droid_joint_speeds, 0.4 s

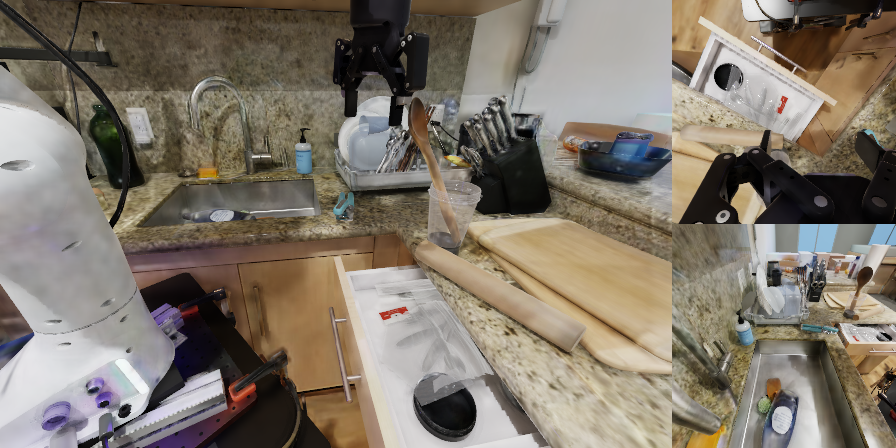R joints -6 -28 -15 -133 -4 107 -15, 379 -159 457, 2 4 -100, 8 100 4, 87. Camera 40 -432 508, 62 63 -46, 71 -70 0

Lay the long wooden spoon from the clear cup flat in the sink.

[0.28, 0.32, -0.44, 0.29, 0.38, 0.02, -1.25, 0.15]
